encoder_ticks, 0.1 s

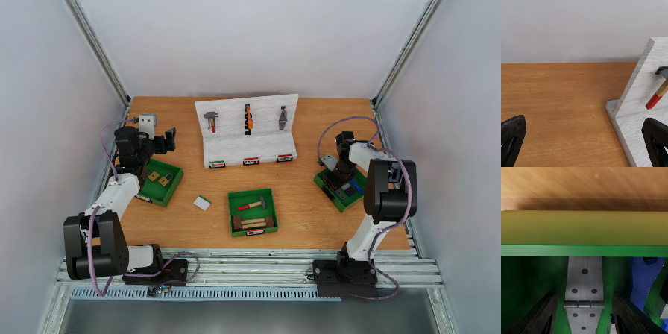R joints -2 104 63 -48 1 -35, 309 -316 21, 0 0 -100, 54 -84 0, 44. L joints 7 76 42 13 16 1, 415 306 213, 92 -17 -35, -15 -99 9, 92. Camera -156 5 951, 50 0 -86, 0 -100 1
2029,3227,2759,1500,2055,1650,44,2126,2908,2523,2194,2230,2055,92

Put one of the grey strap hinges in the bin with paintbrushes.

2029,3224,2764,1491,2055,1650,46,2126,2908,2523,2194,2230,2055,92
